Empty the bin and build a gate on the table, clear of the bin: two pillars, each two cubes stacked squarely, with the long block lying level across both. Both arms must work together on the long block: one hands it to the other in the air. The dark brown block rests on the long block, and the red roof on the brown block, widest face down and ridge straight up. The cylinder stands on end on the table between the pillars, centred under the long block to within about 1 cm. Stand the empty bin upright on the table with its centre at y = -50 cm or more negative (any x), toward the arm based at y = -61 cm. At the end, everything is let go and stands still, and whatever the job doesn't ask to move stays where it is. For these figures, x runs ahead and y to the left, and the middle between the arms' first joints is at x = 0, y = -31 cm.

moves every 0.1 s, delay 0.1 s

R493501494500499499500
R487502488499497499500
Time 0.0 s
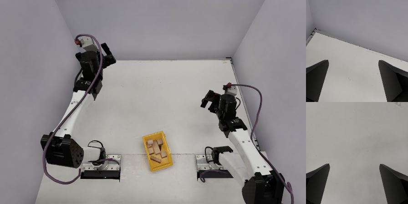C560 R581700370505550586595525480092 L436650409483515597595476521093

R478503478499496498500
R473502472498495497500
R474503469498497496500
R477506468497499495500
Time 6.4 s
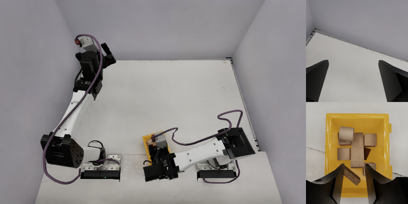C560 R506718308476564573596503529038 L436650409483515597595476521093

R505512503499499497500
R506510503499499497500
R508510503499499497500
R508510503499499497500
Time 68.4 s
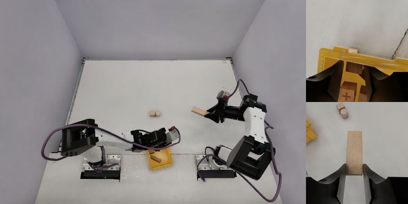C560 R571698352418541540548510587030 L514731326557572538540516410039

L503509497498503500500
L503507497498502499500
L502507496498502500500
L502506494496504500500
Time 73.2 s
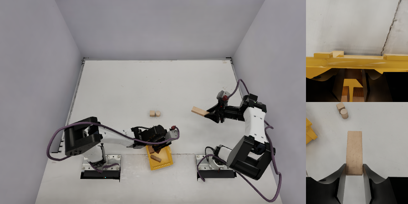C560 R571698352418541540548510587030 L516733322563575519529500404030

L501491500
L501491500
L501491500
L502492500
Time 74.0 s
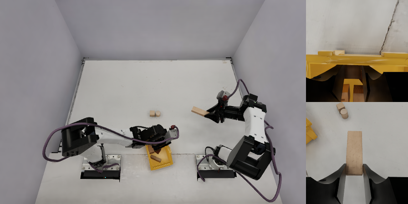C560 R571698352418541540548510587030 L516731322564574519529500404030

L500496500
L499492499
L497481499501501500490
L496471498501502499490
L495458498501506499490
L494451497500510500490
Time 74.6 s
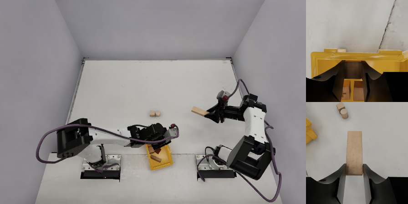C560 R571698352418541540548510587030 L516724322566573520528500404030

L491453502499513501490
L488459506499514503490
L483482517498513505490
L481501524497513506490
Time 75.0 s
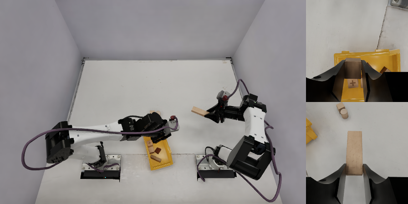C560 R571698352418541540548510587030 L516706326571568517521502402030

L481513529497512505490
L484517531497512504490
L489517531497513503490
L493514532498513501490
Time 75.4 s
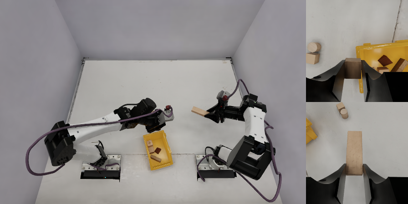C560 R571698352418541540548510587030 L510706338569571513517502401030

L497511522498511500490
L496511522498511500490
L496511523497511499490
L494512531497511499490
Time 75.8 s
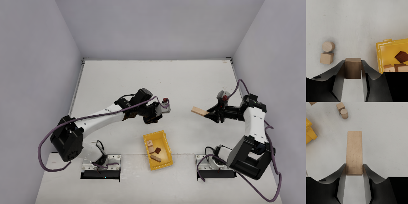C560 R571698352418541540548510587030 L507708349569572510511504401030

L494513525496509500490
L495516522496510500490
L497517519496510499490
L497517521495510499490
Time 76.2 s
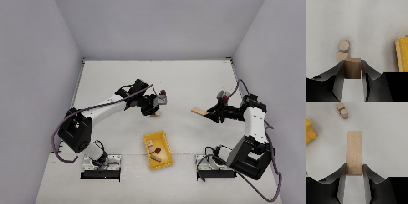C560 R571698352418541540548510587030 L504709361569572508507505400030

L496516515495508499490
L499519506495507499490
L503521498495506498490
L504523496495505498490
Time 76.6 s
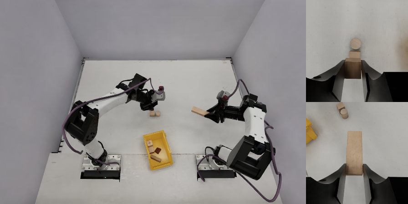C560 R571698352418541540548510587030 L502712369569572506504505400030

L504524498495504498490
L503523499495504498490
L503520497495503498490
L503520495495503498490
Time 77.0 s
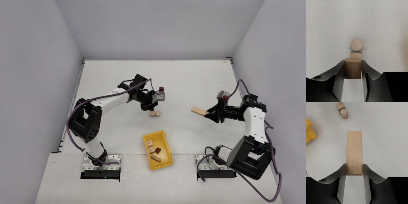C560 R571698352418541540548510587030 L503716370569572504502505400030

L504519495495503498490
L504521495495503498490
L503523494494503499490
L502521493494502499490
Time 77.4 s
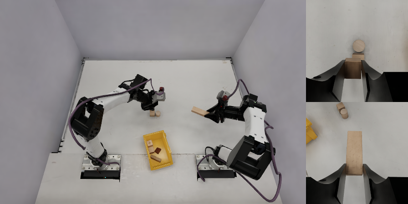C560 R571698352418541540548510587030 L503718371569572504501505400030

L501517492495502499490
L501514491495502499490
L500514490495502499490
L500514490494502499490
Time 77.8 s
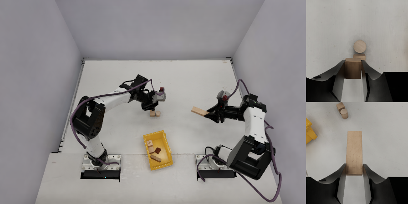C560 R571698352418541540548510587030 L503719372569572504501505400030

L500514490494502499490
L500513491495502499490
L500510494496502499490
L501504497
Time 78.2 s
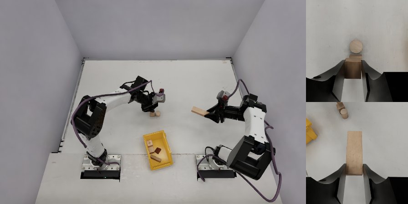C560 R571698352418541540548510587030 L503722370570572501500501400030

L501499500
L501498501
L501498501
L501498501
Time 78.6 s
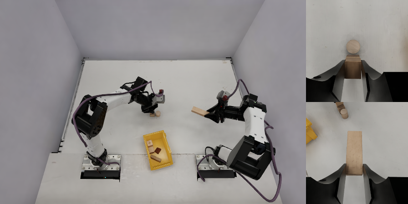C560 R571698352418541540548510587030 L503723369570571499499500400030

L500498501
L500498501
L500498501
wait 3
L501500501501498501490
L502501500501497502490
L502503501501495503490
L501506501501493504490
L500508500501494505490
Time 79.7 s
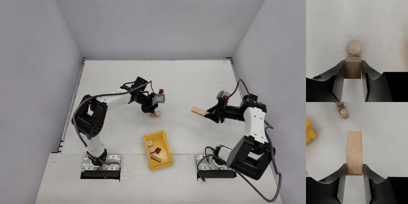C560 R571698352418541540548510587030 L504722370571571500500500400030

L499511499501495504490
L498511498500496504490
L498511498500496503490
L498510498500497503490
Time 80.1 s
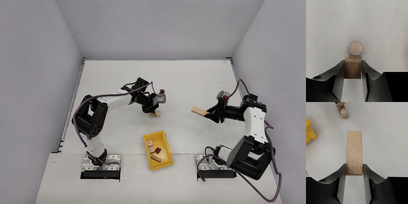C560 R571698352418541540548510587030 L504724370570572503503501400030

L498510498500497503490
L498509498500498503490
L498508498499498504490
L498509497499498504490
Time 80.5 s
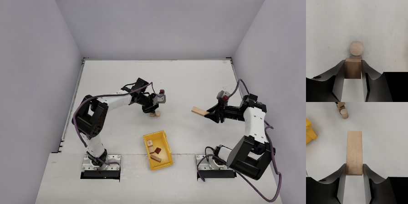C560 R571698352418541540548510587030 L504724370570571504503502400030

L498509497499498504490
L498509497499498504490
L498508497499498503490
L498507497499498502490
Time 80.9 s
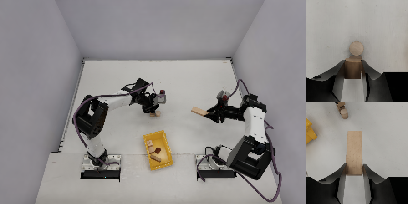C560 R571698352418541540548510587030 L504725370569572504504502400030

L498505498
hold
hold
hold
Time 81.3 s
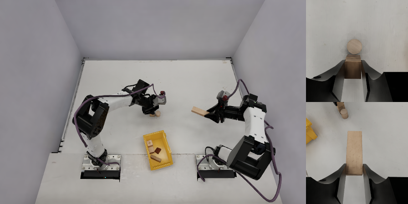C560 R571698352418541540548510587030 L503726370567574504506501400030

hold
hold
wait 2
L500500500500501500521
L500500499500501500521
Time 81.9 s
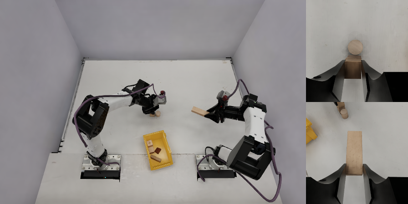C560 R571698352418541540548510587030 L504726370568573505506501400030

L500500499500501500520
hold
hold
hold
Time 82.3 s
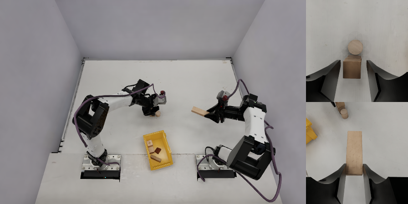C560 R571698352418541540548510587030 L504726370568573505506501400050

hold
R491499498500498501490 L500496500
R482498496501496502490 L500493500
R468496494502493502490 L500487500
R458494492502491503490 L500480500
R456493493503492504490 L501475501
R457492496502493505490 L501466500
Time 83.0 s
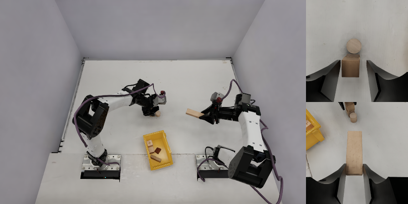C560 R562697349415540533540509591030 L503726369567574504505500400050

R458493498501494506490 L499459498501501497500
R458492500501494505490 L498453496502501497500
R458492502502495504490 L498447488501504494500
R458492504503496504490 L497445480500506492500
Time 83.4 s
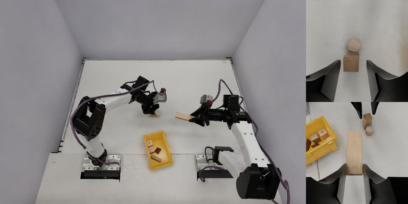C560 R547695344409535522527510596030 L503719369567574503505500400050

R458491506504497504490 L495446472499508490500
R458490507505498504490 L494446468498508489500
R458489509506499504490 L494446466498509488500
R458490509506499504490 L494447465497510488500
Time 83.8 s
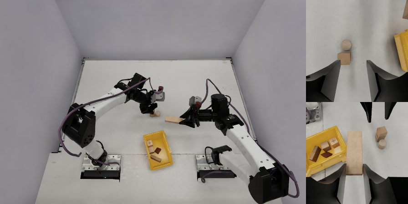C560 R534694341406532512516511598030 L502706362572570499499500400050

R470492512506501503490 L495459473497508490500
R472496513506503503490 L496460473497508490500
R475498514506504503490 L496462473497507491500
R473501512506503503490 L496461473497507491500
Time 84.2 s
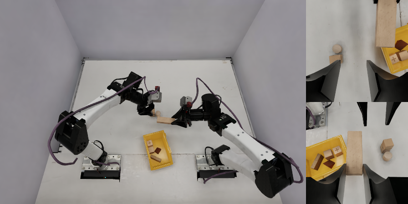C560 R524694340405531507511510599030 L501697354576564492491498400050

R478501512505503503490 L496462477499506491500
R483499514506505503490 L502473480499505492500
R487498514506505504490 L506486483499504493500
R489498512506505503490 L508494485499503495500
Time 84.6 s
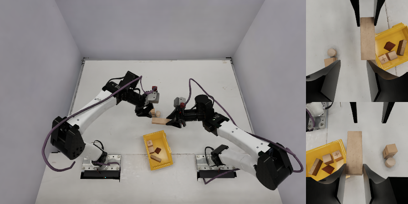C560 R518696340405531506509510599030 L501690349579560488487497401050

R490498511505504503490 L509498486499503495500
R492497510505504503490 L507495490499502495500
R494496509505504503490 L507494494500501495500
R496496508505504502490 L506494496500500495500
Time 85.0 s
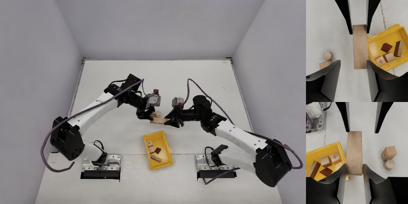C560 R516697341405530507510510599030 L503692347579559485484496401050

R496495507505503502490 L507496495500500496500
R496495507504503502490 L507498495500500496500
R497495507504503502490 L506495496500500496500
R497495507504503502490 L504494497500500497500
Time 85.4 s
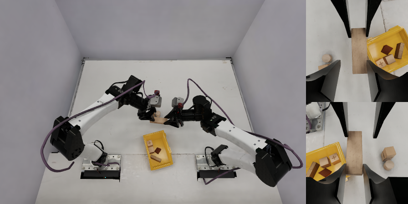C560 R516697342405530508511509599030 L504693346580558485484496401050

R498497505503502502490 L502492498500500497500
R499498503 L502492498
R499499502 L502492498
L502492498
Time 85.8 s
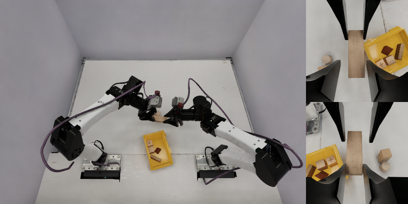C560 R516696343405528511513506599030 L505693346580558485484496401050

L501493498
L501493498
L501494498
L500496499
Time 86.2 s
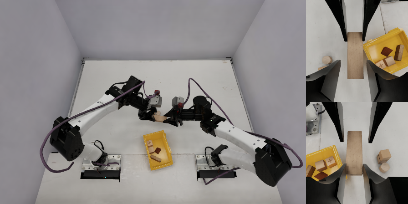C560 R515696343404527511513505599030 L505692345581556485484497401050

L500499499
hold
hold
hold
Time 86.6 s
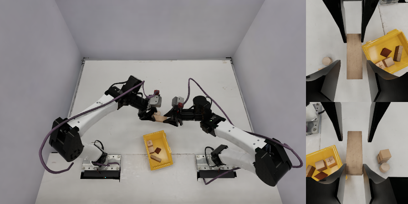C560 R515696343404527511513506599030 L505691345582556485483497401050

L500502500
L500504499499499500500
L500507498499498500500
L501510497498497500500
L501508498
L504506500
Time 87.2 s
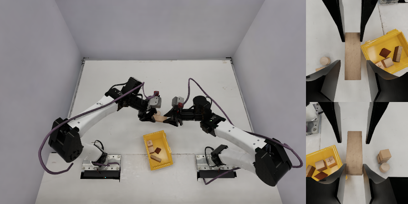C560 R515696343404527511513506599030 L505693344582555485485495401050

L505506501
L505507501
L504509501
L503508502
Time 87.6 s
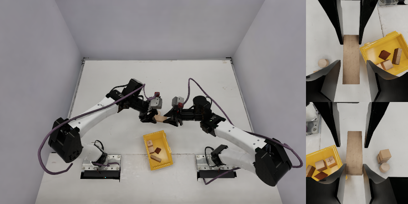C560 R515696343404527511513506599030 L507694343583554484485495401050

L502507503
L500507503
L500507503
L499507503
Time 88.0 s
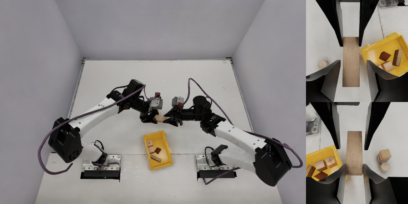C560 R515696343404528511513506599030 L508694343583553485485495401050

L499506503
L499505503
L499505503
L499504502
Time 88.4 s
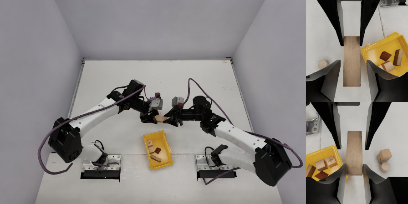C560 R515696343405528511513506599030 L507695344583554485485496401050

L499504501
L500503500
L500502500
hold
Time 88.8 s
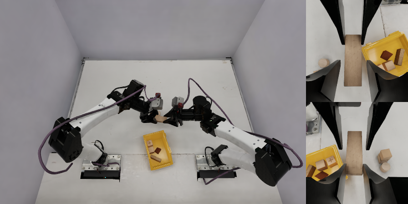C560 R515696343404528511513506599030 L507696344582555486486495401050

hold
hold
hold
L500500500
hold
L500501500
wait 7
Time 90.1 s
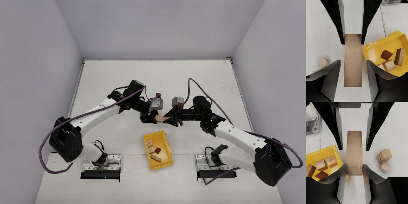C560 R515696343404528511513506599030 L507697344582555486486495401050

hold
L500500500500500499460
L500500500500500499460
L500500500500500499461
L500499500500500499471
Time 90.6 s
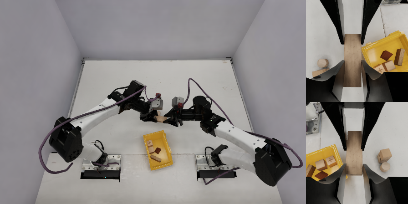C560 R515696343405528511513506599030 L507697344582555486486495401030

L500499500500500500471
L500499500500500500471
R500498500500500500521
R500498500500500500521
R500498500500500500520
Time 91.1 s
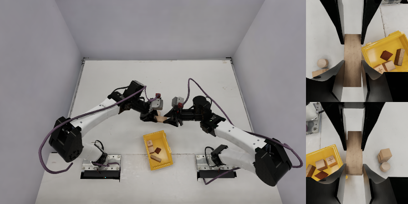C560 R515696343405528511513506599039 L507697344582555486486495401030

hold
hold
hold
hold
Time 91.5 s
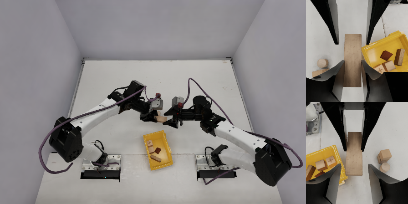C560 R515696343404528511513506599050 L507697344582555486486495401030

R506497499 L498496501
R511493499 L495493502
R518487496501500499485 L486487503500498500490
R523483493502499498485 L478482505501497500490
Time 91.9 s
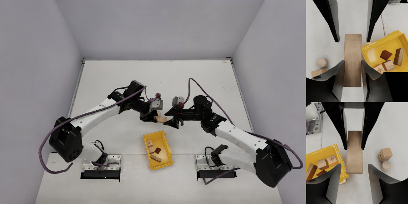C560 R517695343405528511513507599048 L507697344582555485487494401030

R513493482502494493489 L466483507501494501490
R502506473501491488500 L458485505502493502490
R495518471500490486500 L460490502502493502490
R491527469500490483500 L458496500501493503490
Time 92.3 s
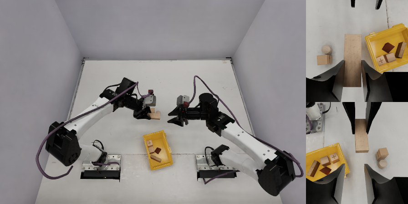C560 R520689339405530508509503600035 L497694348582557493495495400030

R491529475501493481500 L456503499500492505490
R489528477503493481500 L453509498498491506490
R488527478504494481500 L452510498498490506490
R490527479505494481500 L451510498499490507490
